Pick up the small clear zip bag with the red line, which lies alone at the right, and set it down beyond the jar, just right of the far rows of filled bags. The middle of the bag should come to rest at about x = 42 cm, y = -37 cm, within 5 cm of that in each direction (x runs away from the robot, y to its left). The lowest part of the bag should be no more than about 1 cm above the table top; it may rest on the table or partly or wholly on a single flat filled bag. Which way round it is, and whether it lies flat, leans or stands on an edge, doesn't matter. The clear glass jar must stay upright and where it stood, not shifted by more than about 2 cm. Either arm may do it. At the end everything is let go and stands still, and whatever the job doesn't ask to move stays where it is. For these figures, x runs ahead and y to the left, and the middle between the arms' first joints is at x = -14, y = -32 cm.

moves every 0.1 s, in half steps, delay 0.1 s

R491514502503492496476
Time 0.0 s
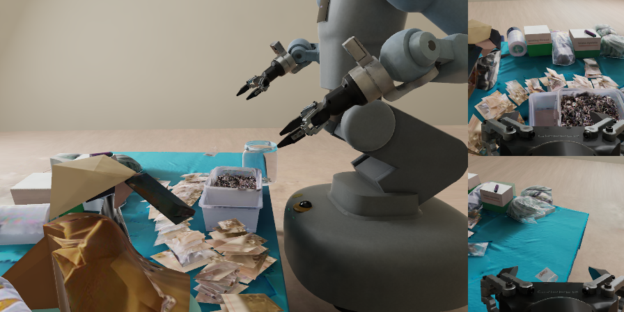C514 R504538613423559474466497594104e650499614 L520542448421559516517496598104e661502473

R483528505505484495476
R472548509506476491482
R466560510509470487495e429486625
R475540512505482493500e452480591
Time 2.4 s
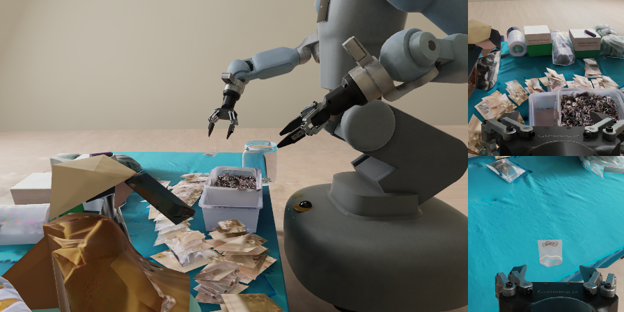C514 R484576614472581448412500547080e592491663 L520542448421559516517496598104e661502473

R496508497502496498500
R496504497
hold
hold
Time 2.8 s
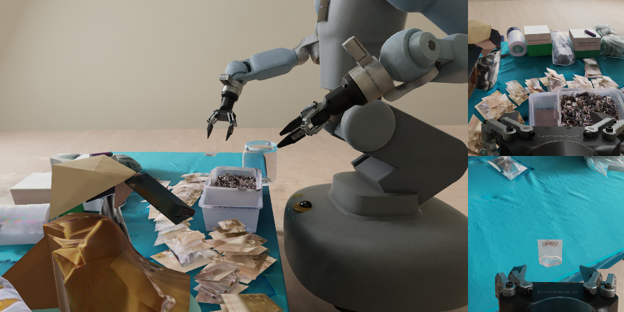C514 R483578613474582449411500545080e589492663 L520542448421559516517496598104e661502473

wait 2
R494512487
R491524474
R490530468
R490528476
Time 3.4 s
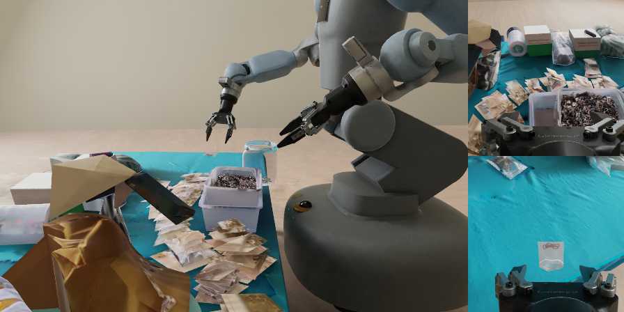C514 R482581610474582449410500545080e588495662 L520542448421559516517496598104e661502473

R489522482
R492518486
R492514488
R496512491
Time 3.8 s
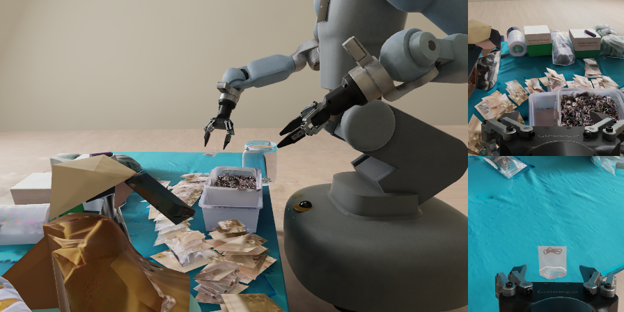C514 R481585606474582448410500544080e586498659 L520542448421559516517496598104e661502473

R495510493
R495510495
R495510495
R495510495
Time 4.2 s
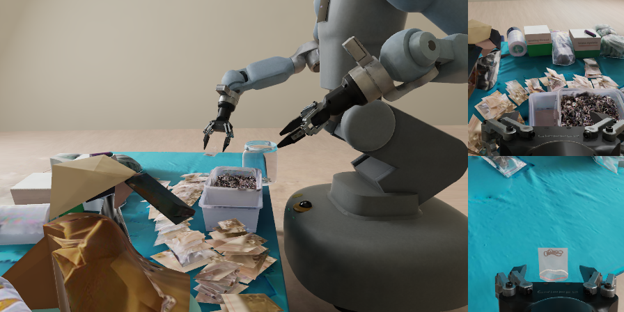C514 R480587605474582448410500545080e585500658 L520542448421559516517496598104e661502473

R497508495
R496504497500500500460
R498502500500500500460
R498500500500500500460
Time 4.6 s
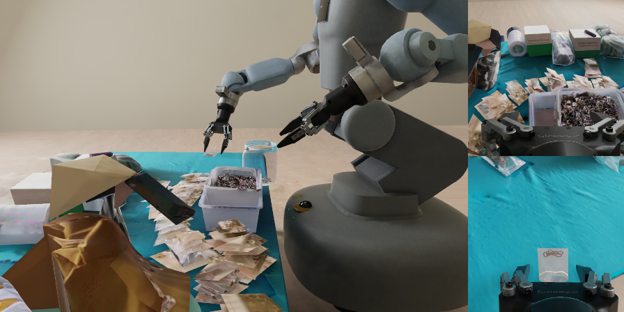C514 R479588604474582449411500545061e585501657 L520542448421559516517496598104e661502473

R500500500500500500460
R500500500500500500460
R500500500500500500460
R500500500500500500460
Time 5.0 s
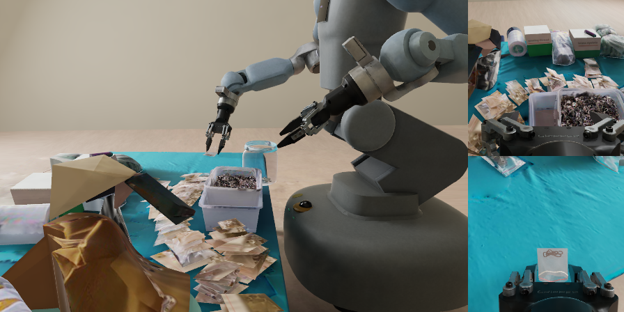C514 R479588604474582449410500545048e584501657 L520542448421559516517496598104e661502473

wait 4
R494478489
R488456475
R476450455
R470458441
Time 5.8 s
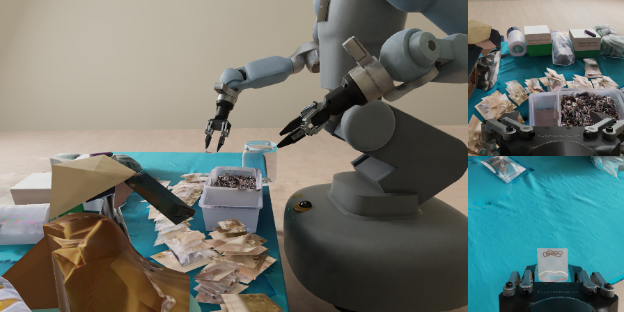C514 R478584601475582449411501545048e583501657 L520542448421559516517496598104e661502473

R470466431
R480476454
R478482453
R474490444
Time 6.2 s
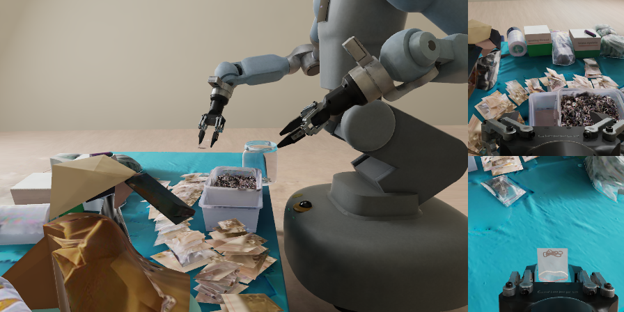C514 R473578591474582449411500545048e578504655 L520542448421559516517496598104e661502473

R468484425
R477486451
R477490451
R472496444
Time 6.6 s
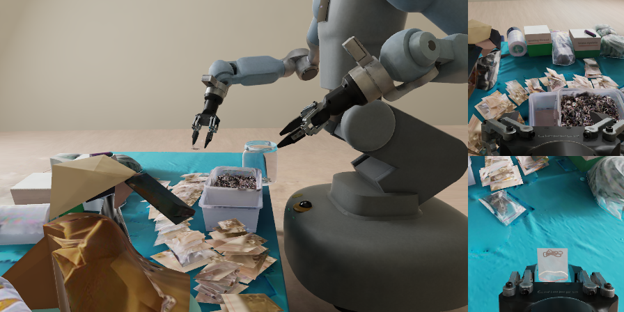C514 R468577580475582449411500545048e572508650 L520542448421559516517496598104e661502473

R467494429
R476496457
R476498457
R471504448
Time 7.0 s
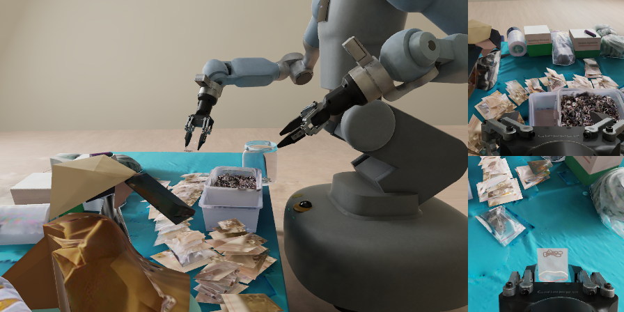C514 R463576569475582448410500544048e565512644 L520542448421559516517496598104e661502473

R469502429
R478502457
R478506457
R469510449
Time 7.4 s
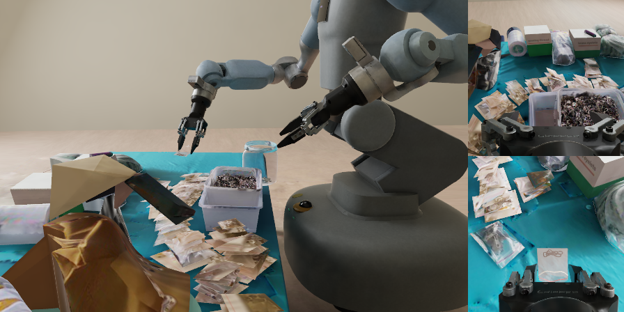C514 R458577558475582448410500544048e559516636 L520542448421559516517496598104e661502473

R468510431
R480508457
R480514457e494538424
R478522457e488524437
